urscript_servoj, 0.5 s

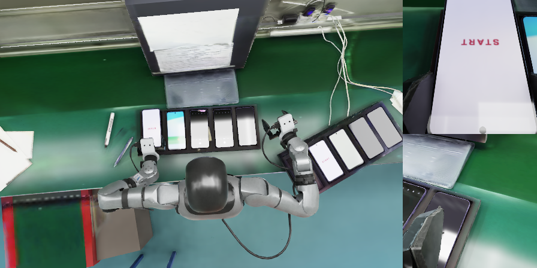R joints 27 -62 -34 -27 63 32 19, 260 -268 149, 81 30 -50, 35 -94 1, 79. L joints 1 94 -56 -40 -68 -28 47, 224 214 60, 84 1 -54, 2 -100 2, 76. Camera 40 26 1257, 15 -1 -99, -7 -100 0
servoj([0.4712, -1.0878, -0.5872, -0.4722, 1.1061, 0.5572, 0.3339]) # right
rq_move(2) # right
servoj([0.0220, 1.6449, -0.9740, -0.6925, -1.1790, -0.4880, 0.8237]) # left
rq_move(13) # left

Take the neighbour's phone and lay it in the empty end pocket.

servoj([0.4821, -1.0878, -0.5927, -0.4782, 1.1183, 0.5593, 0.3303]) # right
rq_move(0) # right
servoj([0.0395, 1.6050, -0.9991, -0.6503, -1.1350, -0.4751, 0.8176]) # left
rq_move(57) # left
